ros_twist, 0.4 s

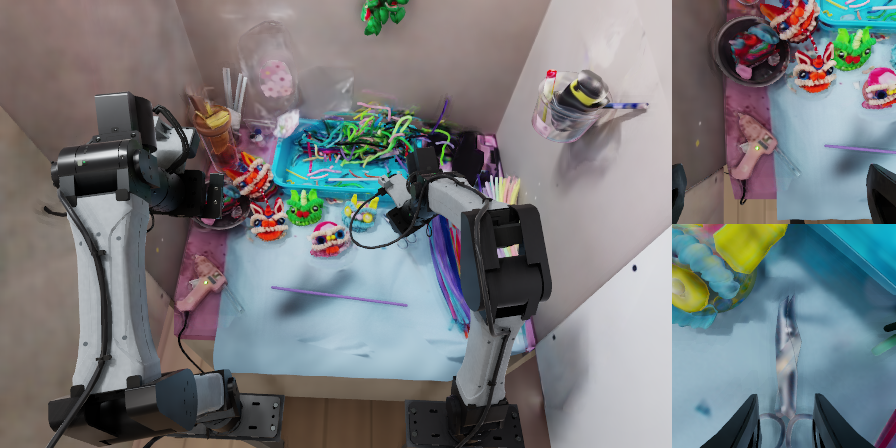R 420 -119 40, 28 20 -94, 62 -79 1, 30. L 277 260 320, 49 0 -87, -1 -100 -1, 98. Camera -106 1 860, 54 3 -84, 4 -100 -1

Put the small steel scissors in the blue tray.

right_twist: {linear: {x: -0.001, y: -0.001, z: -0.002}, angular: {x: 0.01, y: 0.00, z: 0.00}}
right_gripper: {position: 0.031}
left_twist: {linear: {x: 0.000, y: 0.000, z: 0.000}, angular: {x: 0.00, y: 0.00, z: 0.00}}
left_gripper: {position: 0.098}
